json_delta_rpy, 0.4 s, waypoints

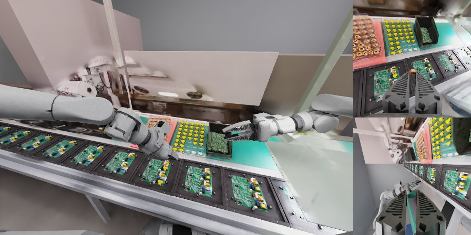R 301 -194 323, 6 96 -26, -5 -25 -97, 33. L 298 36 183, 38 -42 -83, -54 -82 17, 17. Base. Camera -118 27 649, 87 0 -50, 0 -100 0

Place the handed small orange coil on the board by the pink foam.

{"right": {"position": {"x": 0.0, "y": 2.0, "z": 2.0}, "rotation": {"roll": 0.2, "pitch": -0.5, "yaw": 0.1}}, "left": {"position": {"x": 0.1, "y": 40.0, "z": -50.0}, "rotation": {"roll": 11.9, "pitch": 7.8, "yaw": 15.1}, "grip": 0.03}}
